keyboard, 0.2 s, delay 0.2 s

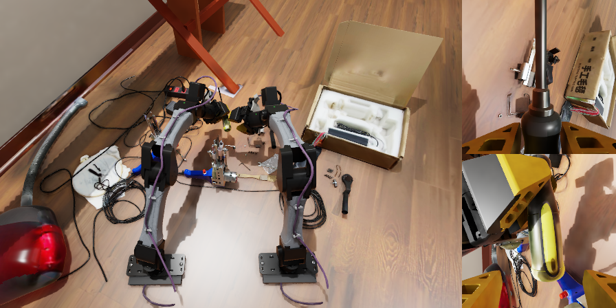R 1 778 671, -79 54 29, 55 83 -3, 56. L -42 808 750, 66 61 44, 63 -77 13, 24. Camera 981, -2 83 56, 100 2 0

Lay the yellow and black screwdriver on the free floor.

R> d3 f7 s1 i3 q4 l3 x31 L> a13 f14 s9 e1 j8 x24
